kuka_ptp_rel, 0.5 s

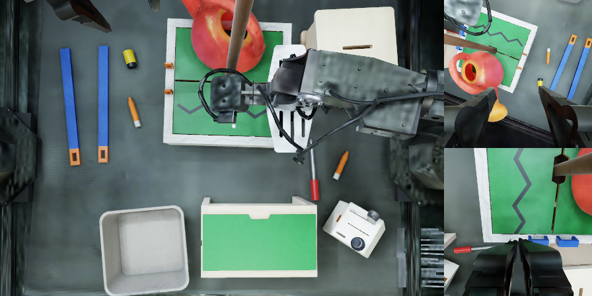R joints -14 4 9 0 77 -12, 81 -113 156, 0 -2 -100, 100 -1 0, 0. L joints 33 7 -24 -12 101 -79, 175 109 308, -13 -17 -98, -32 94 -12, 57. Camera -2 3 701, 3 -3 -100, 0 -100 3

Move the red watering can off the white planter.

R: PTP_REL {A1 -0.02, A2 -0.02, A3 0.11, A4 0.00, A5 -0.10, A6 0.00}
L: PTP_REL {A1 2.14, A2 11.90, A3 -13.64, A4 -4.56, A5 2.11, A6 -14.62}
L: GRIP(55.8)
